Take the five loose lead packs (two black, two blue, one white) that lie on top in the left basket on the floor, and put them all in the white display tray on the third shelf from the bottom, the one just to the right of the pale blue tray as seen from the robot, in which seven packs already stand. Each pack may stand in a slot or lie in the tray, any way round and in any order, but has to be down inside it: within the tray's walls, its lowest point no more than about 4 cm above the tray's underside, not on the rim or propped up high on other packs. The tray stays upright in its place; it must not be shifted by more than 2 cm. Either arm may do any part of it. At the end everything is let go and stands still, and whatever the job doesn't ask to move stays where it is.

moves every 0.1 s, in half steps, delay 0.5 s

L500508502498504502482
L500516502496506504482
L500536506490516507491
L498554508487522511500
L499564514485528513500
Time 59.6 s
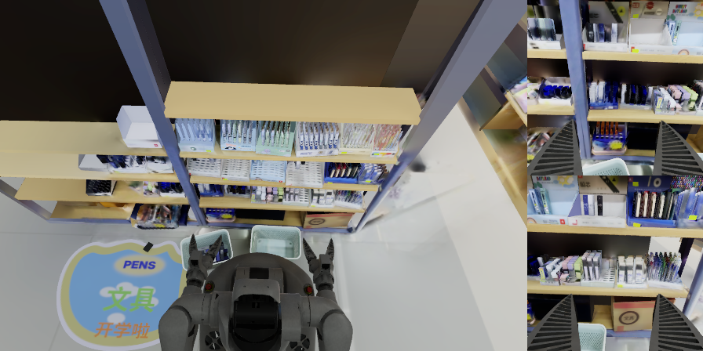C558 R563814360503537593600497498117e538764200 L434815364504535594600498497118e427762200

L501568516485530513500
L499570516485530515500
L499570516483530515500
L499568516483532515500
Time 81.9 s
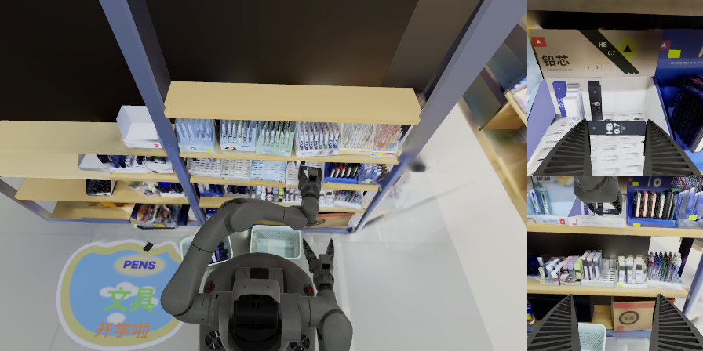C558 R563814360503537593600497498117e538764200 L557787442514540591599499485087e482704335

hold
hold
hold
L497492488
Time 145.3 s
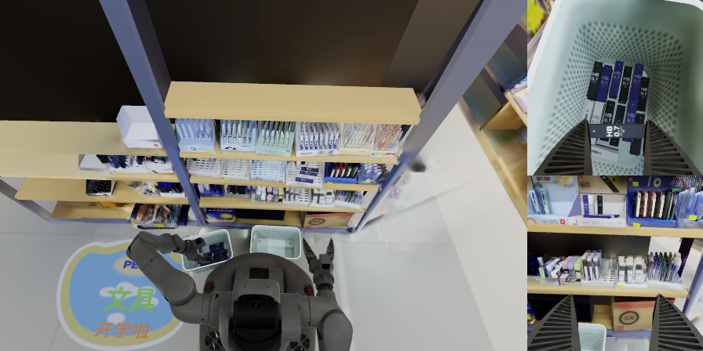C558 R563814360503537593600497498117e538764200 L410919371526596513544500410083e393754338

L494488498
L496496498
L494502492
L494502492
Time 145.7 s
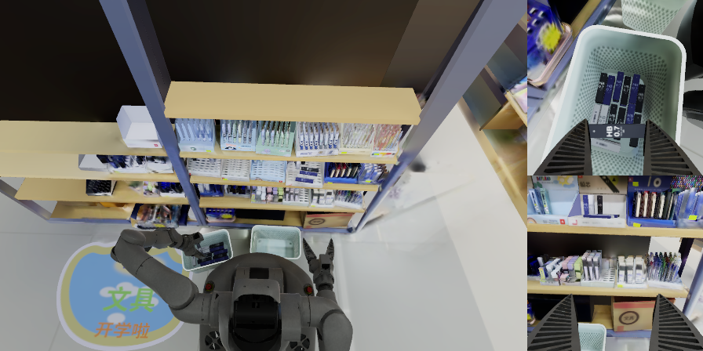C558 R563814360503537593600497498117e538764200 L410901373526596514544501410083e385738333

L494502492
L498502496
hold
hold
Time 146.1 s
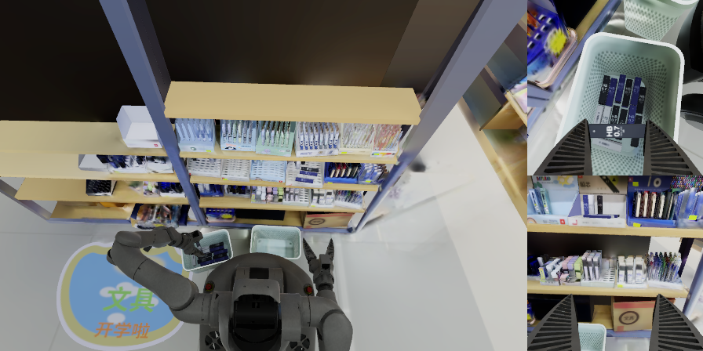C558 R563814360503537593600497498117e538764200 L410898374526595515545501411083e382735331

hold
L510492501500498498490
L520484505502496498490
L545460516506492496490
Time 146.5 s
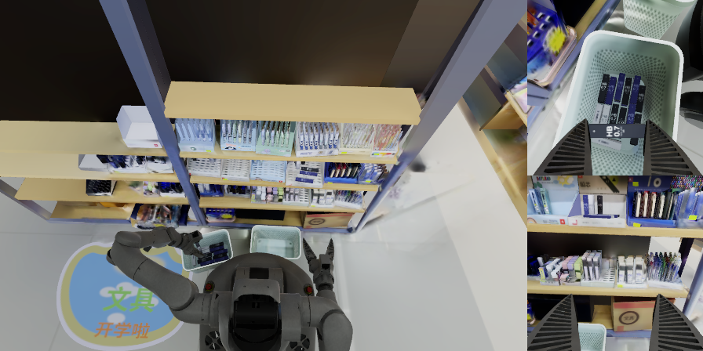C558 R563814360503537593600497498117e538764200 L409898373526596514545501410083e382735331

L565442521508488494490
L582426530511486489490
L588422531511486489490e476470463
L590418531511486489490
L590418529512484491490
L590420529512484491490
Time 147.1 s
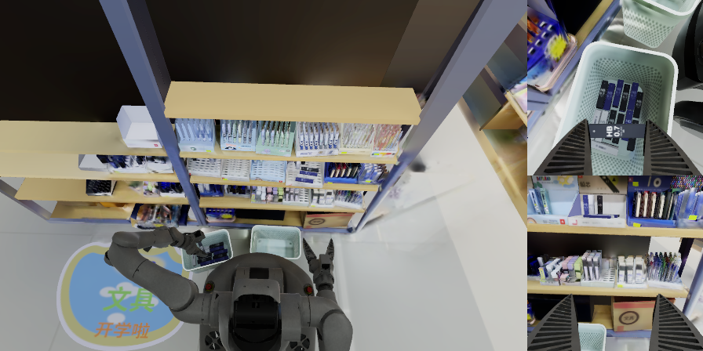C558 R563814360503537593600497498117e538764200 L415894374527595516547502412083e381732329

L592418529511486489490
L592420527511486489490
L592420527512486491490e513474515
L591422525512488491490e519472525
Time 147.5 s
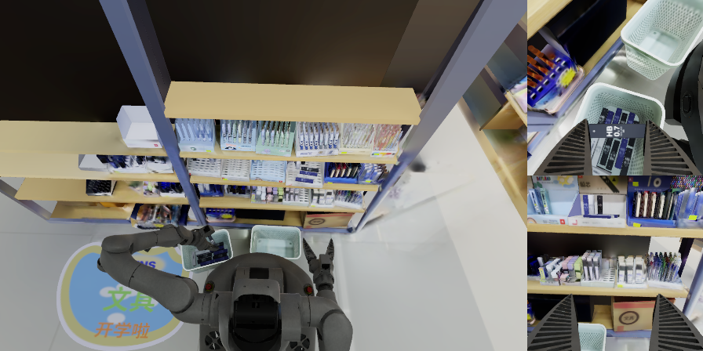C558 R563814360503537593600497498117e538764200 L433879378531591526556505417083e377727323

L596418529513488489490
L598416531513488489490
L595420525511488489490
L595422523511486489490
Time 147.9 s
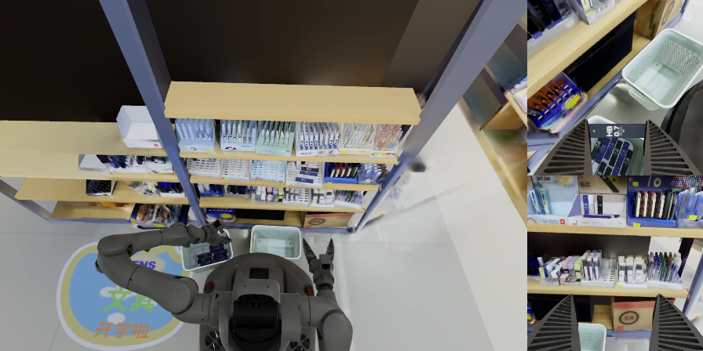C558 R563814360503537593600497498117e538764200 L451864384533587536565507424083e376723322

L595424523511486489490
L597426521509488489490
L597426519509488489490
L597424521511488489490
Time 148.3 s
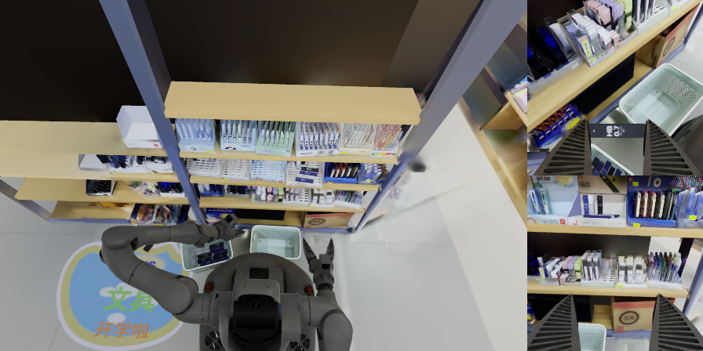C558 R563814360503537593600497498117e538764200 L468848389534582547572509431083e381719328

L595426519511486489490
L595426517510486491490
L597428517510488491490e603460545
L595426521509488489490e644408530
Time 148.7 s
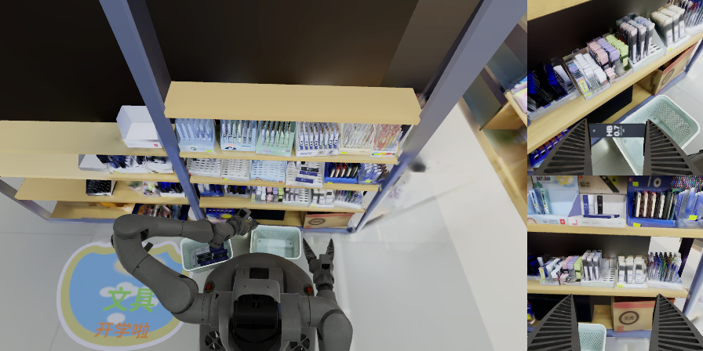C558 R563814360503537593600497498117e538764200 L486832395534575556579509440083e389715336

L596418527513486489490
L602402537517486489490
L600408531516488491490
L600410531516488491490e634428459
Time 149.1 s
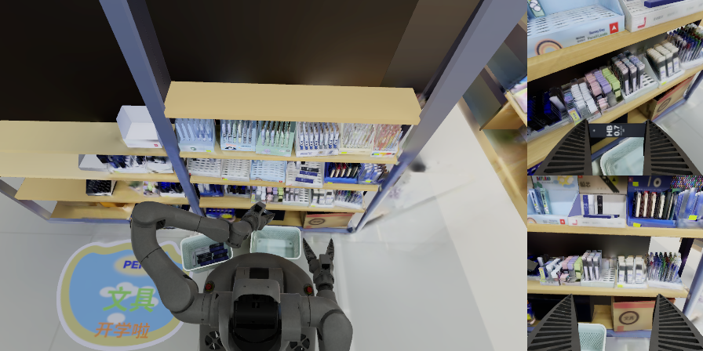C558 R563814360503537593600497498117e538764200 L502818398533569564585508448083e401713345

L598412529515486489490e623442449
L596414529513488489490
L590422529512488491490
L566448543508486494490e582486458
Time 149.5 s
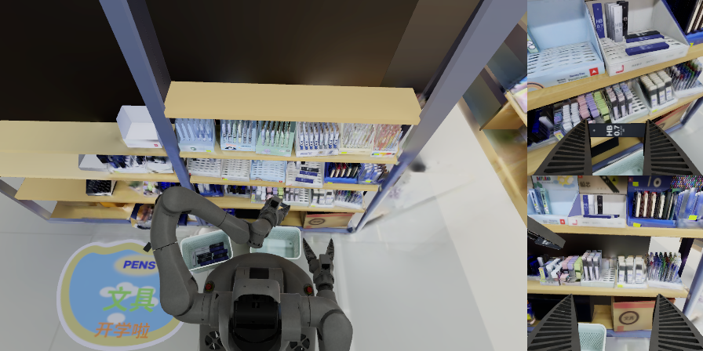C558 R563814360503537593600497498117e538764200 L522803403530562572591505458083e432695347

L555462549508486496490e574496464
L539476560506486498490
L529494563502486500490
L516502539498492500490
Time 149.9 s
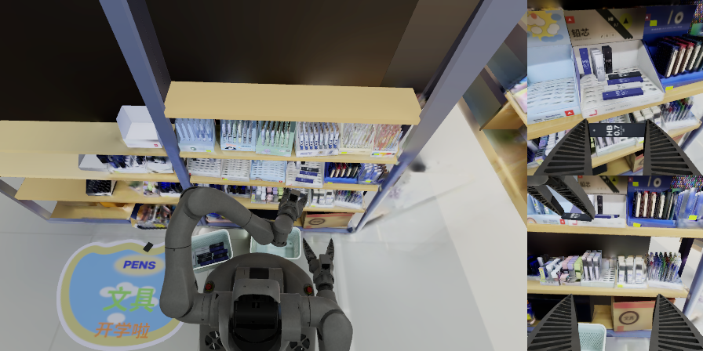C558 R563814360503537593600497498117e538764200 L539789407528555579594502465083e453685341

L510506534498492500490e528512491
L508508538498492500490e530516492
L510504540500492500490
L507504526
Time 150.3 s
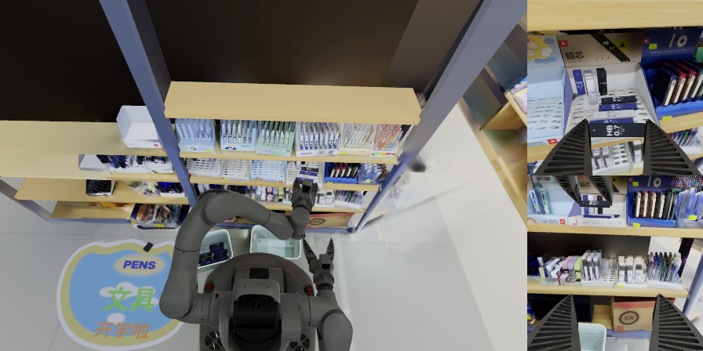C558 R563814360503537593600497498117e538764200 L550781419520550584597501476082e467685335

L503508520
L501510518500496500490
L501510518
L503508514
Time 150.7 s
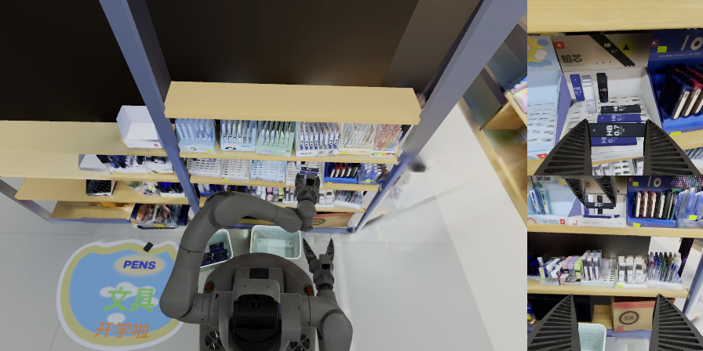C558 R563814360503537593600497498117e538764200 L552782427516551585598501481082e472689334

L501506510
L500506508
L501506510
L501506512e497514510
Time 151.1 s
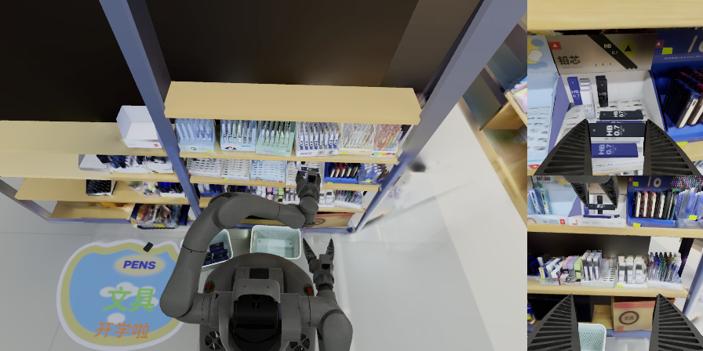C558 R563814360503537593600497498117e538764200 L553783431514551585599501483082e475692334

L501508510e497514512
L498506506498498500514
L500500504498498500508
L500496502500498498507
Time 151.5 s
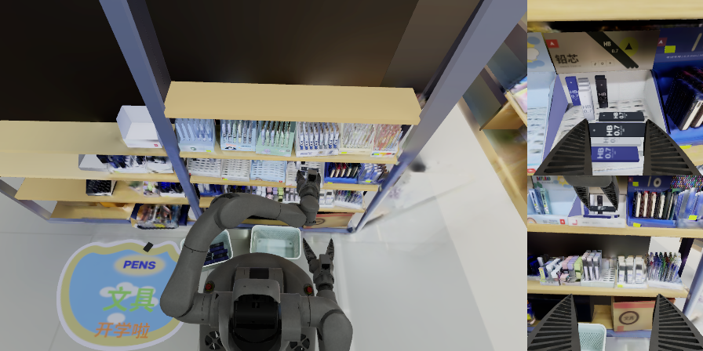C558 R563814360503537593600497498117e538764200 L553784433513551585599501484082e475694335

hold
hold
hold
hold
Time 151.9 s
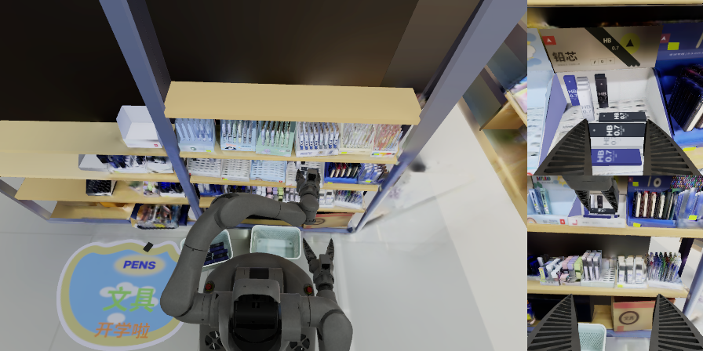C558 R563814360503537593600497498117e538764200 L553786434513551585599502484086e475695336

hold
hold
hold
hold
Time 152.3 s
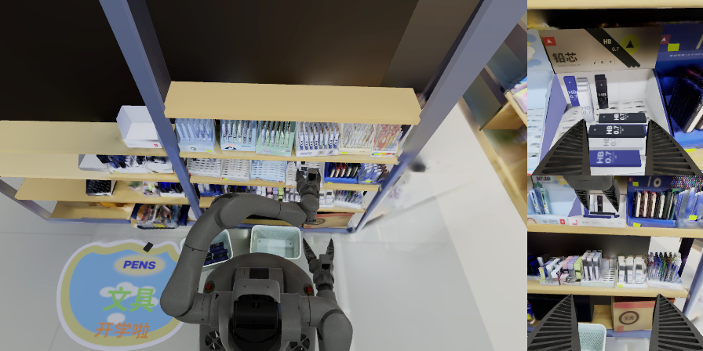C558 R563814360503537593600497498117e538764200 L553786435513551585599502484089e475695336

L499494488
L497488478
L494478460500502500500
L489470447500504500500
L487470441502510500500
L487476449502512500500
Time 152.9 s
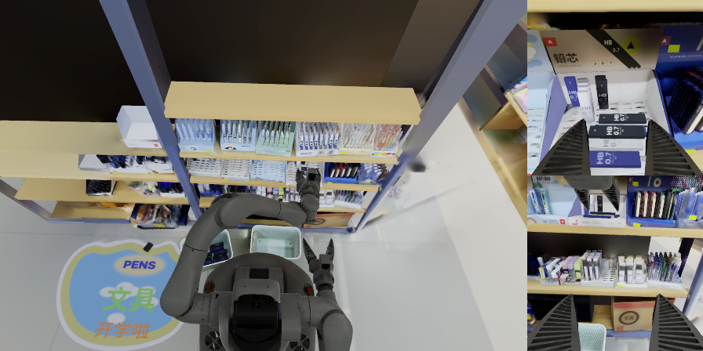C558 R563814360503537593600497498117e538764200 L553785434513551585599501485089e475695336

L492482464502508500500
L494484470502508498500e495468478
L495486472504508498500e497468474
L493484478504506500500
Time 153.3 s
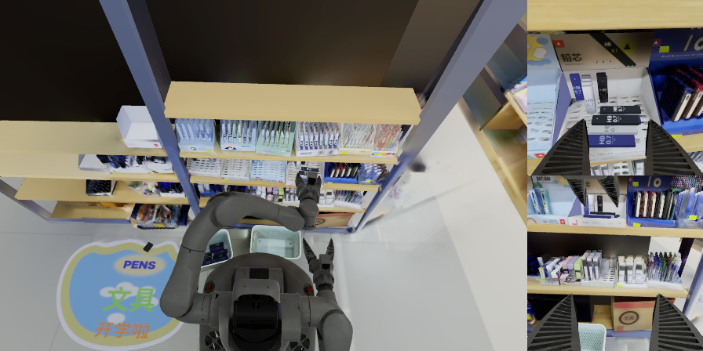C558 R563814360503537593600497498117e538764200 L552782425515552584598501482089e472690335

L495488482
L497492484502504500500
L497494486
L499494490500504500500
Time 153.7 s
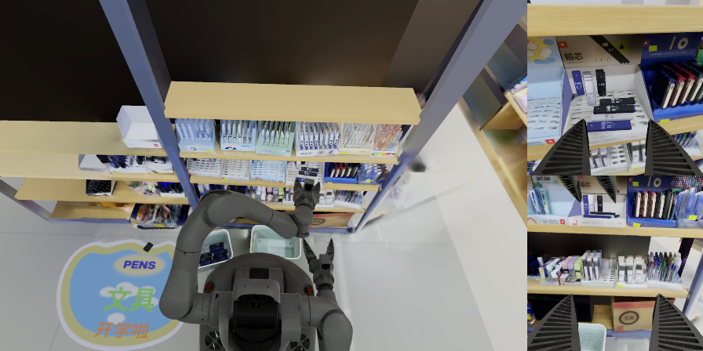C558 R563814360503537593600497498117e538764200 L551779417520551583597500476089e468683332

L500494492
L499494490502504500500e501486484
L499496488502506502500e503484484
L498496492
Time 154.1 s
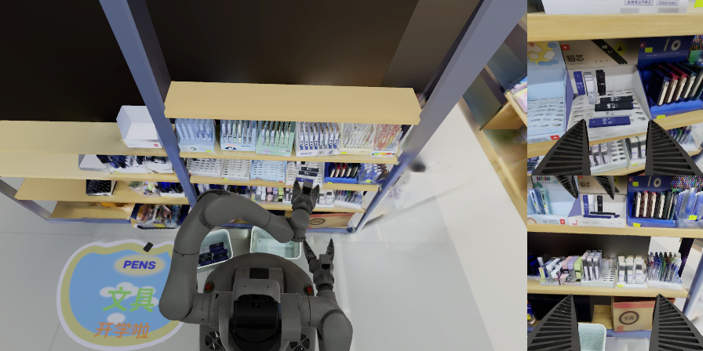C558 R563814360503537593600497498117e538764200 L549778413522550583597500474089e467680330

hold
hold
hold
hold
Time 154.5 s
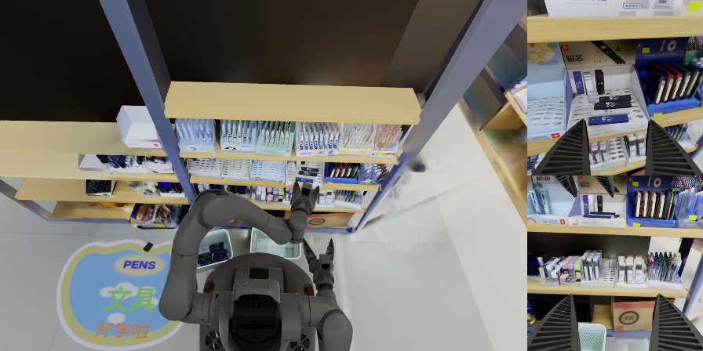C558 R563814360503537593600497498117e538764200 L549777411524550583596500472089e466678329

hold
hold
hold
hold
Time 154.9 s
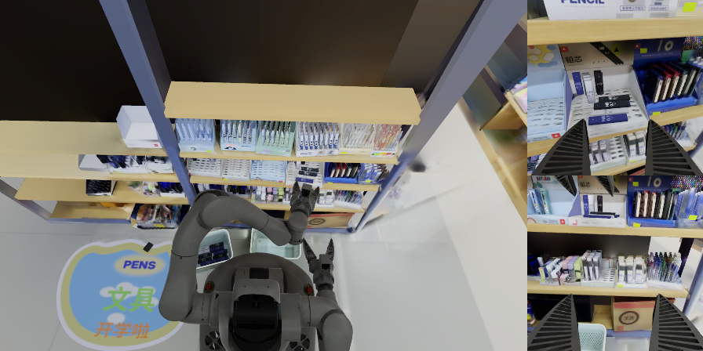C558 R563814360503537593600497498117e538764200 L549776410525550583596500471089e466677328

hold
hold
hold
hold
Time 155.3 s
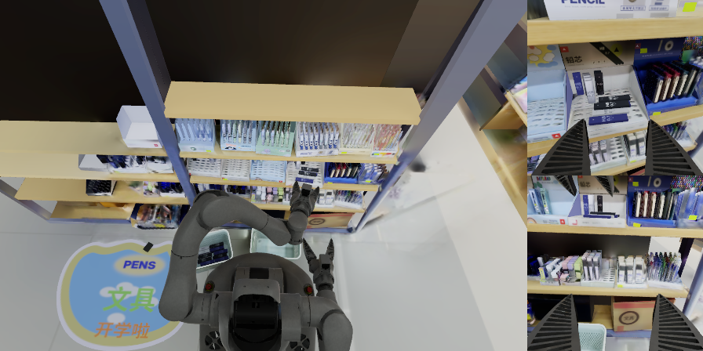C558 R563814360503537593600497498117e538764200 L549776410525550583596501471089e466677328

hold
hold
hold
hold
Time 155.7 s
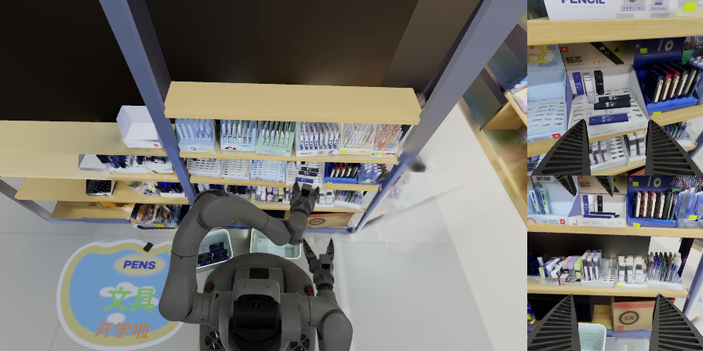C558 R563814360503537593600497498117e538764200 L549776410525550583596501471089e466677328

done
